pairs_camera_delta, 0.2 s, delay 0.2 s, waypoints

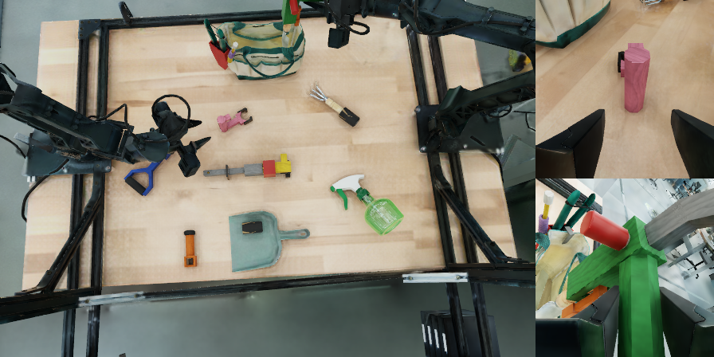R 88 -381 806, -86 -28 42, 4 -86 -51, 25. L -166 -117 977, 75 -31 58, 50 85 -19, 43. Camera 986, -1 -22 -98

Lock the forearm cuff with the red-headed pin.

R: position x=+0 y=+10 z=+69 rotation rx=-0.2 ry=+0.3 rz=+0.3 grip=-25 | L: position x=+0 y=+0 z=+0 rotation rx=-0.4 ry=+0.1 rz=-0.1 grip=+1
